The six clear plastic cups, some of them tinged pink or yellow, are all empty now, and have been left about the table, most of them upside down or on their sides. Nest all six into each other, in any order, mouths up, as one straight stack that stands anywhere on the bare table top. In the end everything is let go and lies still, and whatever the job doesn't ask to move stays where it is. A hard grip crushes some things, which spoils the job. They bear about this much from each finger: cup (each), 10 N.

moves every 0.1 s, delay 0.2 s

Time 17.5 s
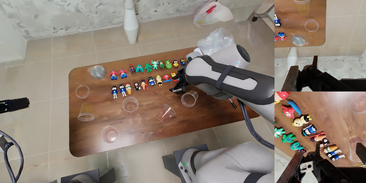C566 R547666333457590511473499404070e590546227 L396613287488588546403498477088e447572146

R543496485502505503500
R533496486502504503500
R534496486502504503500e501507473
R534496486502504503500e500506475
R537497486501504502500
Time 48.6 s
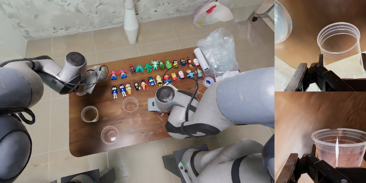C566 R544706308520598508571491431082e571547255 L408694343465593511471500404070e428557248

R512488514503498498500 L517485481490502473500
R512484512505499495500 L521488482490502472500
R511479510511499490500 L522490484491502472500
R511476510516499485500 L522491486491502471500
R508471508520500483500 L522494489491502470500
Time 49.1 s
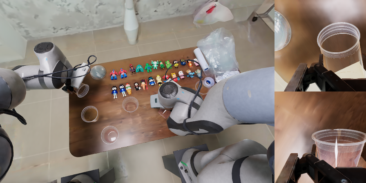C566 R548703313522597510572491431082e573546253 L409690338500600498473498404070e422555244

R505468507522500482500 L522496491492502469500
R506469510523500482500 L523497493492502469500
R507472513524499482500 L523498494493502468500
R509477516524499483500 L524497496493502468500
R510482519524499483500 L524497498494502467500
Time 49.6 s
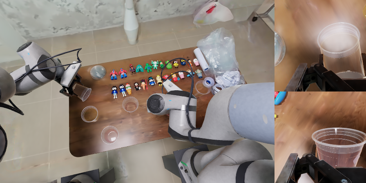C566 R552694315542586530570490430082e574545244 L414691332532594486474495404070e416559248

R510486522524499483500 L523497500495501467500
R508490524523499482500 L522496502495501466500
R506495524522498482500 L520496504496500466500
R503500525522498482500 L519496506496500465500
R501504525521498483500 L517496509497499466500
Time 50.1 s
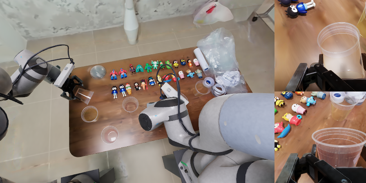C566 R560684320560562551568494427082e571545243 L418696328560576476472491404070e405569256

R499508523519498485500 L515494511498499468500
R495511520515497489500 L513492512500499473500
R493515518512497492500 L512491513501499477500
R492516516509496494500 L512488514503499481500
R492516514508496496500 L511486514504499484500
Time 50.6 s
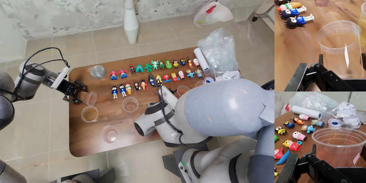C566 R565680326572535561566497425082e560549256 L420702326580551470471490405070e394584264

R492516513507496497500 L510489513505498486500
R492516513507496497500 L510491513505498486500
R493516513507496497500 L510494513505498486500
R492517512506495498500 L509494513505498487500
R491517510504495499500 L509494513506498489500
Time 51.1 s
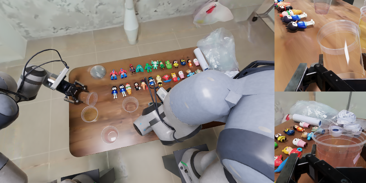C566 R567681328574525562565497424082e554553264 L420703326586540468470489405070e390592267

R490516509503495501500 L509494513507498492500
R490514508503495501500 L509494513507497493500
R490512508503495502500 L509493513507497494500
R490512507503495502500 L509492514508497494500
R492512505502496502500 L509490514508498494500
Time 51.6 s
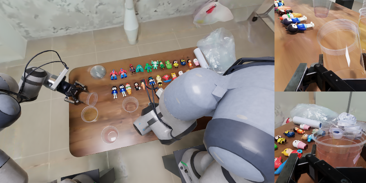C566 R567683330575521563565497424082e551555267 L420704326588535468470489405070e388596267

R495510503 L507486511506498494500
R497506502 L503485507504499496500
R499502501 L500487503502499498500
L498490499
R500497500 L499492496
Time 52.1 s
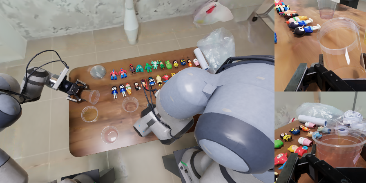C566 R565686331572521567568500427082e548557270 L423704330590534472471497404070e387597268

R501497499 L500493495
R501497499 L502495496
R501497499 L502497496
R501497499 L502500496
R501497499 L502501496
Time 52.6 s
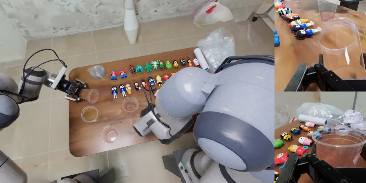C566 R564686331572521566568500427082e548558270 L422702330590533473472498404070e387597267

R501497499 L502502497
R501497499 L501502498
R501497499
R501498499
R501499498 L499502502
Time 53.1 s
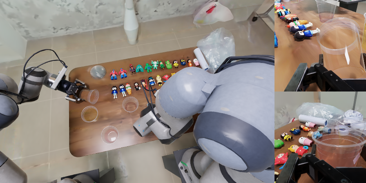C566 R564686331572521567568500427082e548558270 L423701329590532472471497404070e387596267

R501500498 L499502502
L500502501
hold
hold
hold
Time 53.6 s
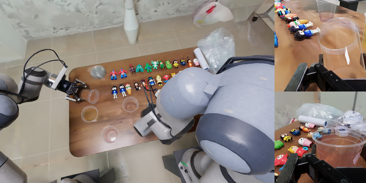C566 R565685331572521567568501427082e549557269 L423701329590533472472497404070e387596267

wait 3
L500503500
L500508500
L499509501503500507518
L498510502505501515518
L497509502508502522517
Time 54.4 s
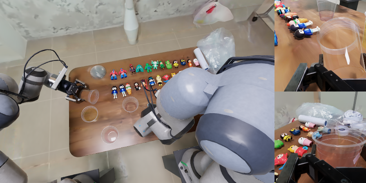C566 R565686331572521567568500427082e549557269 L422702329590534473472497404070e388595267

L497504499509503526500
L496501495509504528500
L494501491509505529500
L493502489508505529500
L492504489507504529500
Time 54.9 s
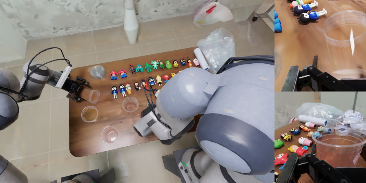C566 R565686331571521567568500427082e549557269 L422706334578559479475499403088e396584265

R500511500501501500500 L492505491507503529500
R501522500502502502500 L493505493506503529500
R500527500502502502500 L493505494506503529500
R501531501502502501500 L494504495506503528500
R500530501 L494504497507502528500
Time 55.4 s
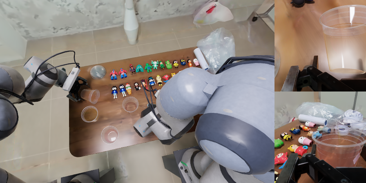C566 R564686331571522567568500427082e548558270 L420708333553584487474501404088e408570259

R499528501 L494503498507502528500
R498523500503500501506 L502500501505502520500
R498518500504500501506 L511497504502502512500
R495513498504500501505 L516494503500503506500
R492509495504500500500 L515494502499502504500
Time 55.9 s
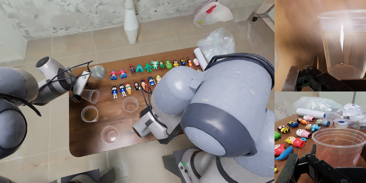C566 R564693330572523565567500426085e544562275 L419710333524597495474501404088e419563255

R484506488504500500500 L514495497499502503494
R477503479504501500500 L515496493499502503494
R472496472504502500500 L515497491499502503495
R468489468504502499500 L516497492499502502500
R473487472504502499500 L515498494500502502500
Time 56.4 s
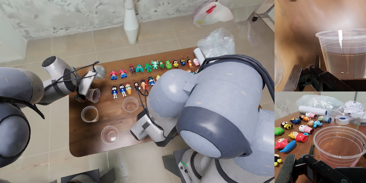C566 R559695326571524566568500427087e542563274 L425708332522597495473501404082e423561253

R481479479499506504500 L516498496
R489472485494511509500 L518499497
R504469496491516513500 L520497497
R516470505489518517500 L521495498
R528475512488518520500 L520490498
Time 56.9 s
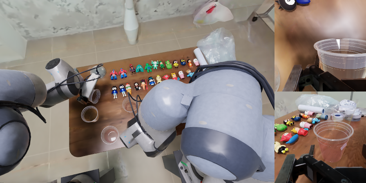C566 R549691317573525564566501425087e540561268 L429708329521598495473501404082e424560252

R538482513488519521500 L519487499
R541488511489519521460 L518483499499502498500
R540492510490519521460 L517481499498502495500
R537494509491519521460 L516477498495501487500
R535496509492519521469 L515474498493501481500
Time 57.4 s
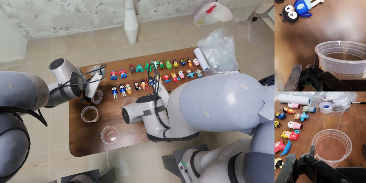C566 R556682322575553540547502412078e561549255 L434705328521598495472501404082e426558249

R534496510493519521485 L511470502492503476500
R534496510493519521494 L506467507493503474500
R534496510494519522500 L501469511493503473500
R534496511495519522500 L498473513493503472500
R533496511497519522500 L495480514493504471500
